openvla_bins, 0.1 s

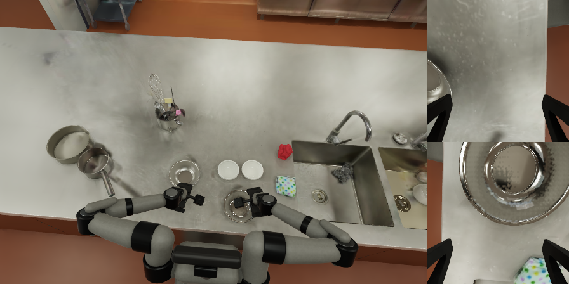R 200 309 1209, -2 49 87, -14 -87 48, 89. L -148 288 1214, 0 50 87, -26 84 -48, 89. Camera 1336, 1 -54 -84

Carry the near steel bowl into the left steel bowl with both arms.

132 130 131 131 116 112 221 138 131 130 131 138 141 221
